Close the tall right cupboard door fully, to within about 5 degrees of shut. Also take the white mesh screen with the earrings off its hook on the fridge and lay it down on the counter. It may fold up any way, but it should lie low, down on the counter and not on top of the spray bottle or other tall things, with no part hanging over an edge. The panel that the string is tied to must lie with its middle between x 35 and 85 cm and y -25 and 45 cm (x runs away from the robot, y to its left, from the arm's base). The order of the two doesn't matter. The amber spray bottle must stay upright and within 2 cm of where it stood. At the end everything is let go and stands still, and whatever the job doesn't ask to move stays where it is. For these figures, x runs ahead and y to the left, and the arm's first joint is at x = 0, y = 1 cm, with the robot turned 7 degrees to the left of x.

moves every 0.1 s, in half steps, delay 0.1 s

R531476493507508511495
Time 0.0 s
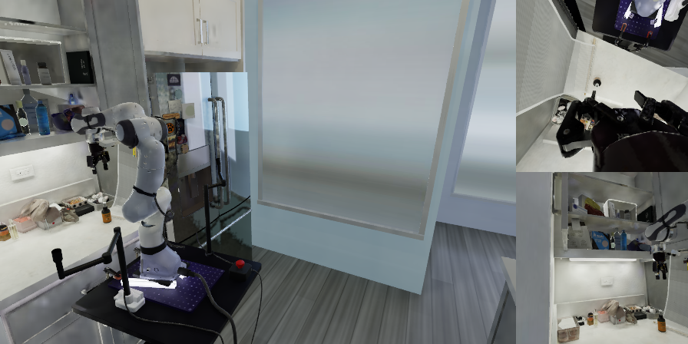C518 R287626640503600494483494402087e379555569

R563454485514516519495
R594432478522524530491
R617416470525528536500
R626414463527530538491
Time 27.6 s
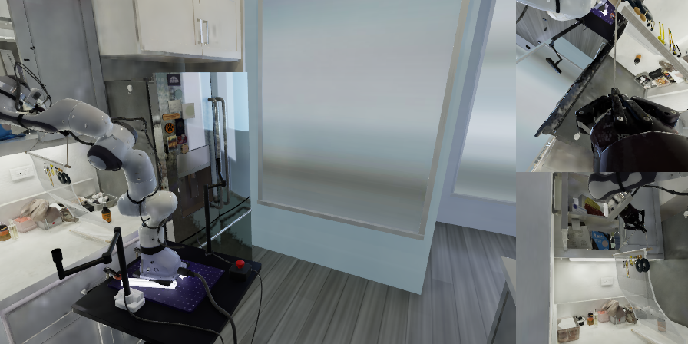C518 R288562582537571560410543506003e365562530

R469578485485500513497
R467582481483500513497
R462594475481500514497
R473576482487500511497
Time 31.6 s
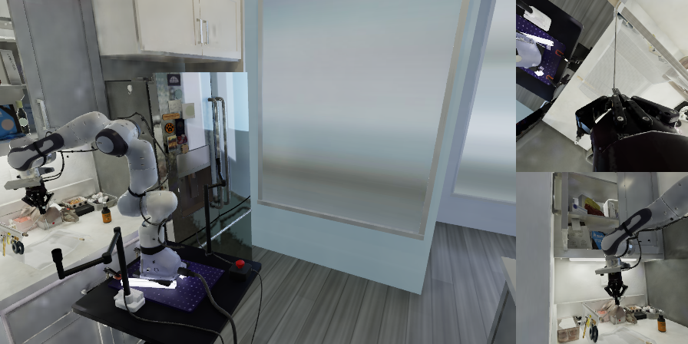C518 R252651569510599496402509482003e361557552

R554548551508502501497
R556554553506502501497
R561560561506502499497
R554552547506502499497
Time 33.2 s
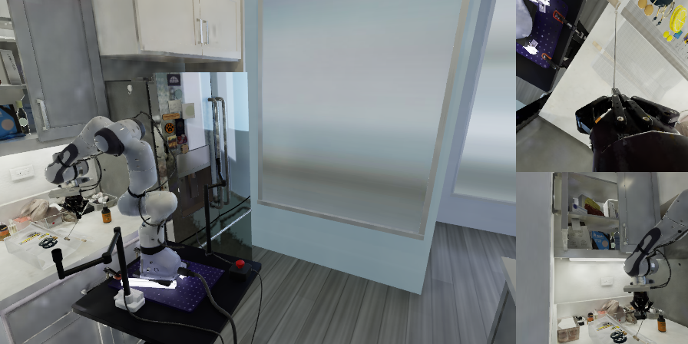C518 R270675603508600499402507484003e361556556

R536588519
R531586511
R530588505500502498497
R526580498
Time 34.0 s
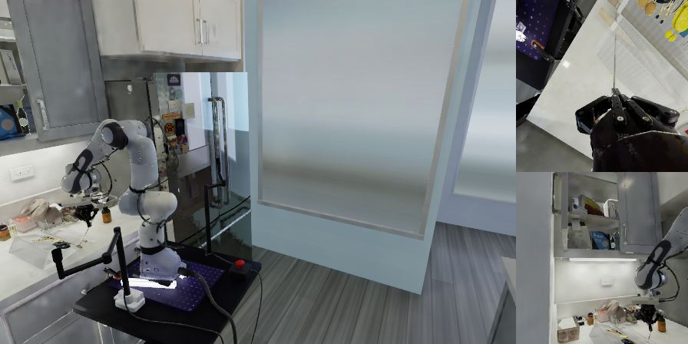C518 R275692611507600498402507482003e360558576

R518550477
R520548478498502498497
R520546478
R520546478
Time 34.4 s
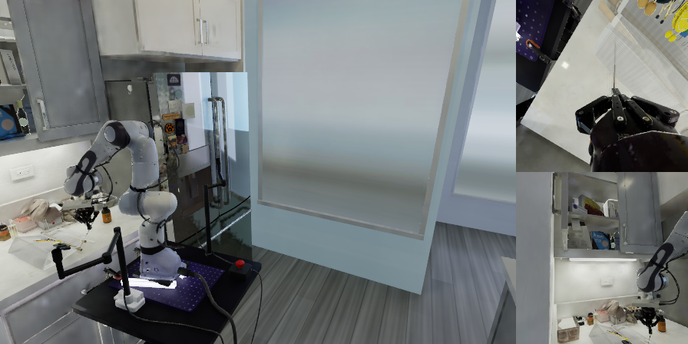C518 R274695611507600496402506483003e359559581

R520542478
R520536476
R518532473
R520528474
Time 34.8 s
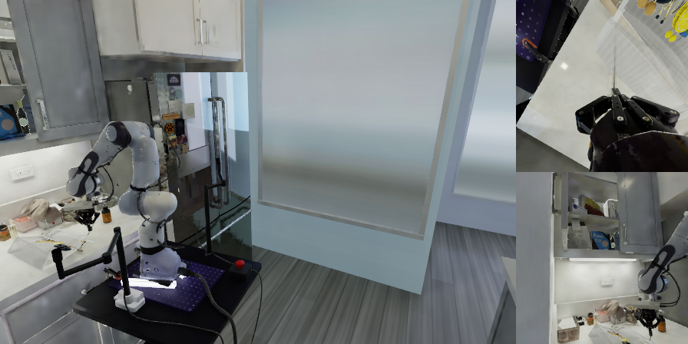C518 R274697612506600495402505483003e359560585

R520526474
R520524474503500494497
R518522477
R515516485
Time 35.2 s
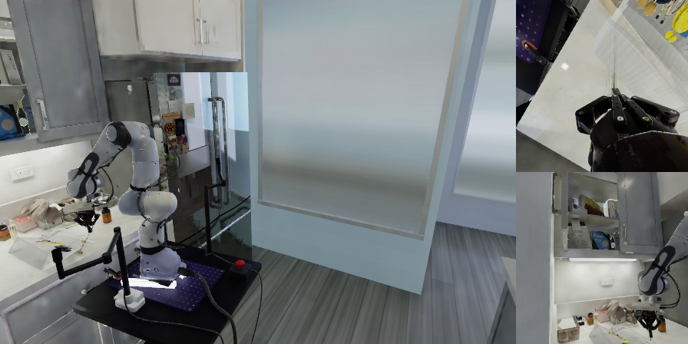C518 R275699610507600495402506483003e359560585

R508508495e495498488
R506502499e497498490
R504500500
R504498500
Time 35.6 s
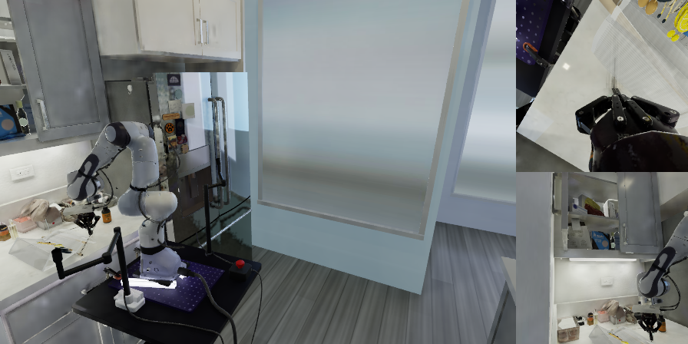C518 R276701609508600496402507483003e358560585

R504496500
R504496500
R504496500
R502496500
R502496500
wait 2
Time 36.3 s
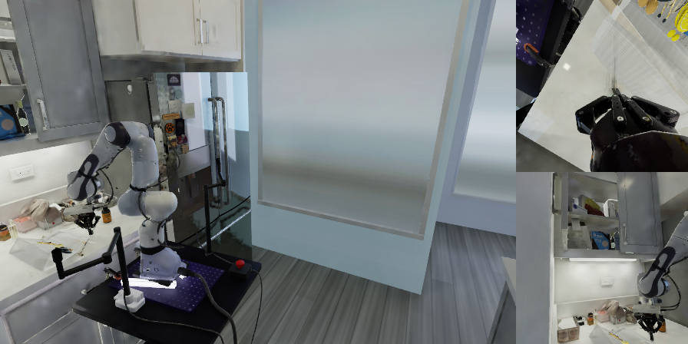C518 R277701608509600496402508484003e358560584

hold
hold
hold
hold
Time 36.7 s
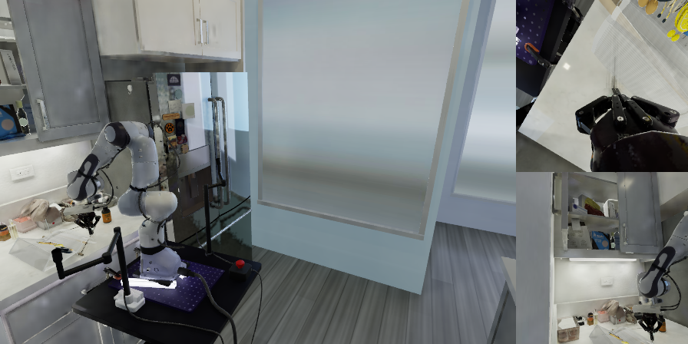C518 R277701609509600496402508483003e358560584

hold
R498500500500500500519
R498500500500500500519
R498500500500500500517
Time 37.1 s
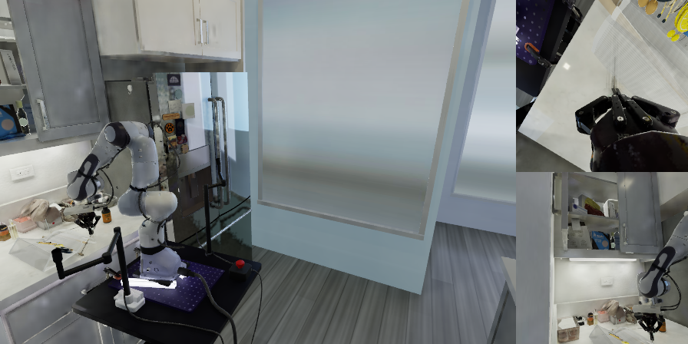C518 R277701609509600496402508483008e358560584

R498500500500500500509
hold
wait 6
R496474498
R496450498
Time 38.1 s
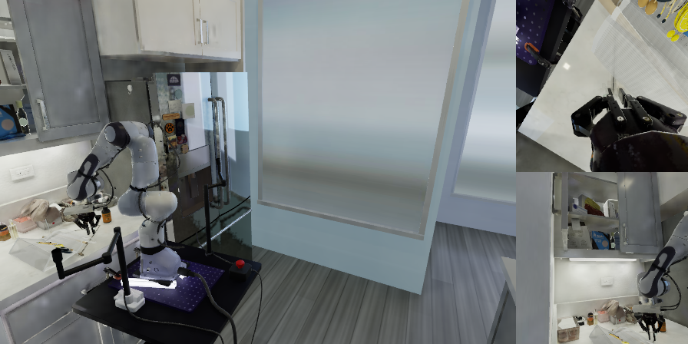C518 R277701608508600496402508483022e358559583

R501420492500500500508
R511398493502500498508
R519382490506500497518
R523372486508500495511
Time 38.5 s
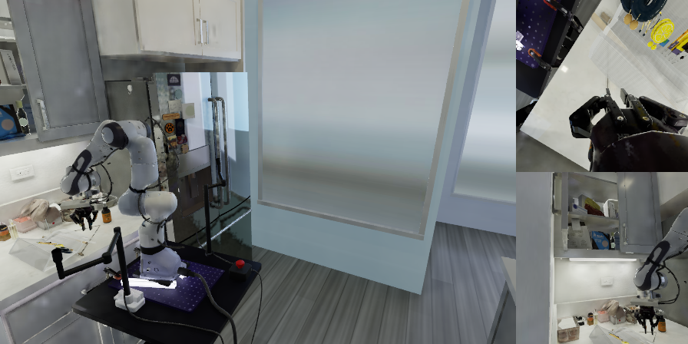C518 R274691606506600492402505483031e359557573

R526366482510498495520
R524364480508498497512
R521400488506500499511
R518438496
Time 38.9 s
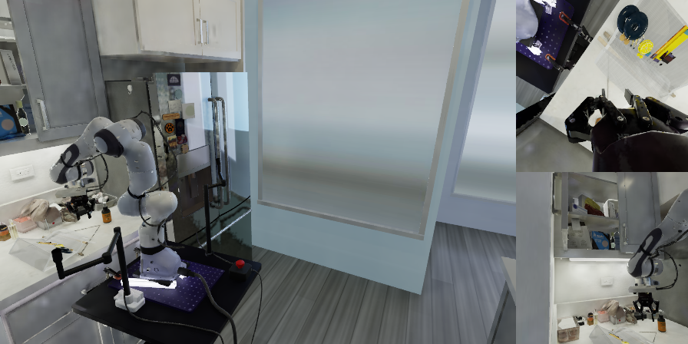C518 R275674603508600495402507483051e363556551

R516474501
R516494501
R514500501
R510502501
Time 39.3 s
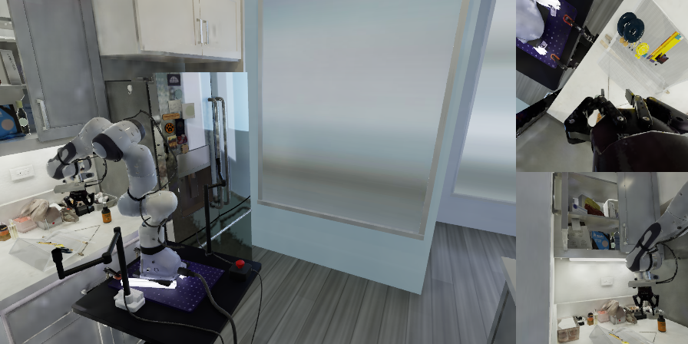C518 R276668602508600498402507483052e365557543

R506502499
R502502496
R498502496
hold
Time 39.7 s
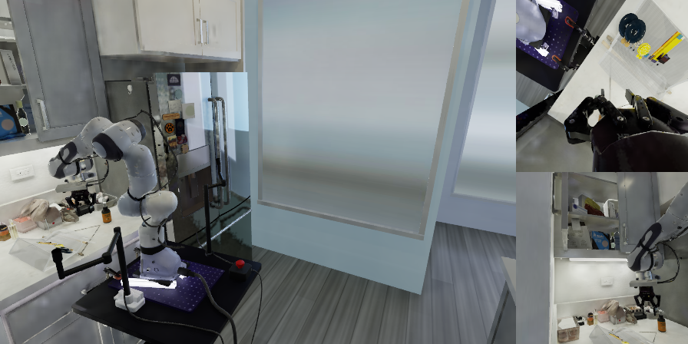C518 R278668603508600496402507483052e365557544

hold
hold
hold
hold
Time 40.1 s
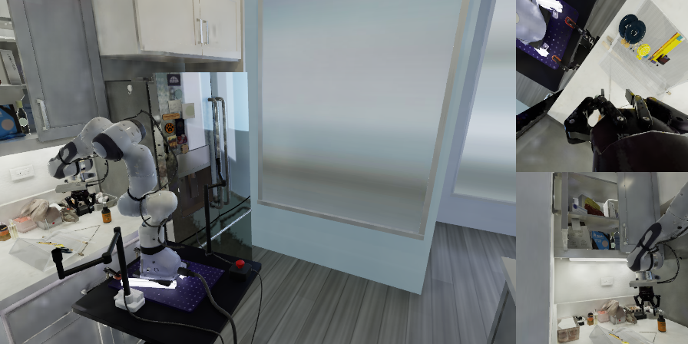C518 R278668602508600496402507483052e365557543

hold
hold
hold
hold
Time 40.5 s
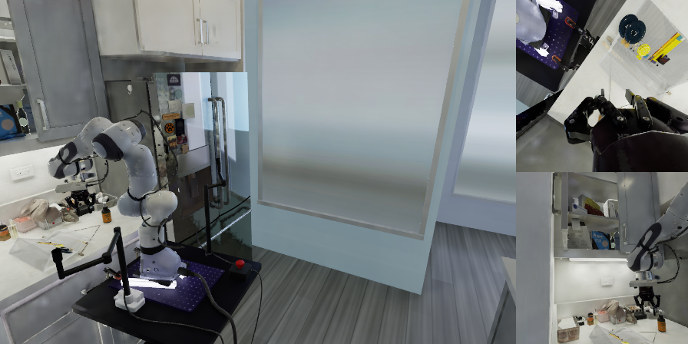C518 R278668602508600496402507483052e365557543

hold
hold
hold
hold
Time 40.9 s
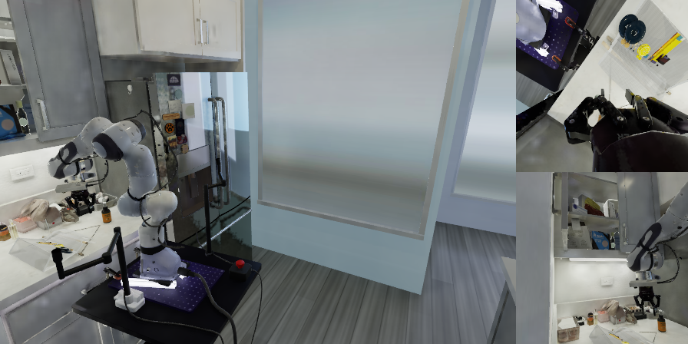C518 R278668602508600496402507483052e365557543

hold
hold
hold
hold
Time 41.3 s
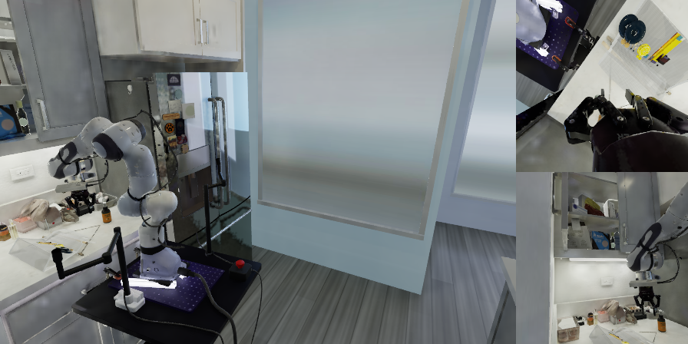C518 R278668602508600496402507483052e365557543

done
